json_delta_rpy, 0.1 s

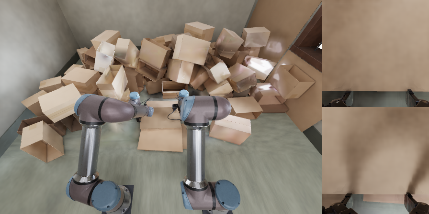R 671 -163 24, 0 -1 -100, 100 1 0, 87. L 664 234 21, 0 1 -100, -100 -2 0, 88. Camera -100 6 1046, 66 2 -75, -1 -100 -3

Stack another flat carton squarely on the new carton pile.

{"right": {"position": {"x": 4.5, "y": -1.8, "z": 0.4}}, "left": {"position": {"x": 5.7, "y": -1.3, "z": 0.0}}}
